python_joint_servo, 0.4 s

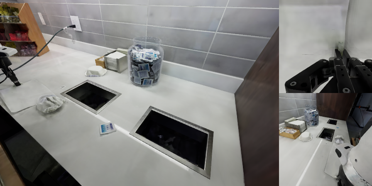R joints 11 9 36 -144 -14 153 62, 305 356 15, 1 1 -100, 5 100 1, 9. Camera 236 -565 400, 67 43 -61, 56 -83 3
arm.servo_j([0.192, 0.159, 0.637, -2.519, -0.249, 2.662, 1.078])
arm.gripper.move(0.009)

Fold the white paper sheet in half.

arm.servo_j([0.207, 0.153, 0.625, -2.524, -0.232, 2.653, 1.059])
arm.gripper.move(0.000)
